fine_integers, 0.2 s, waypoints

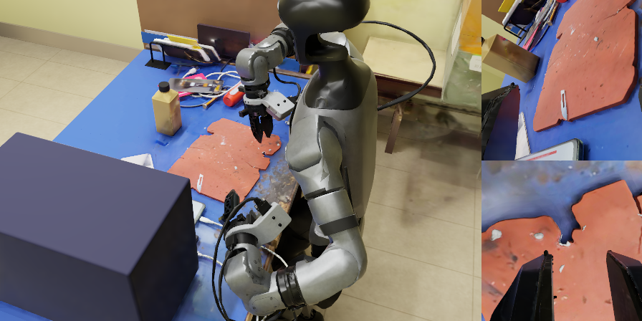R 148 -76 61, -24 15 -96, 39 92 5, 24. L 112 159 85, 36 -92 -14, -58 -11 -81, 56. Camera -111 747 783, 26 -68 -68, -93 -36 0
14799,-7621,6147,-5680,-28167,-1446,2431,11180,15900,8522,10743,-19804,19475,5631

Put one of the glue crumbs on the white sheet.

15070,-7380,4101,-5213,-28234,-722,1692,11184,15900,8505,10730,-19791,19486,5506
